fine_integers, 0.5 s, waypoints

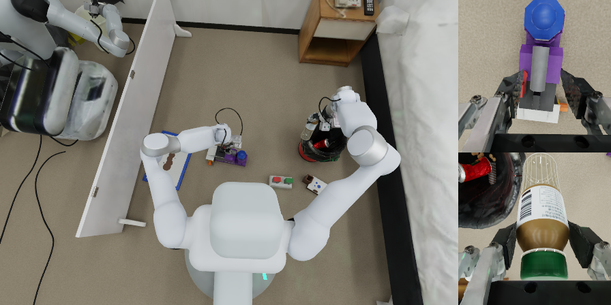R 591 -411 427, 17 10 -98, -7 99 9, 53. L 488 30 203, 5 -19 -98, -99 11 -7, 45. Camera 29 30 1491, 32 1 -95, 5 -100 0
59051,-41072,42696,-977,29669,1379,5302,48831,2968,20257,20267,-22735,2682,4475

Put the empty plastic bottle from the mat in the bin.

59379,-52895,37705,-1139,29885,794,1279,49527,3136,19605,19422,-23564,950,4380
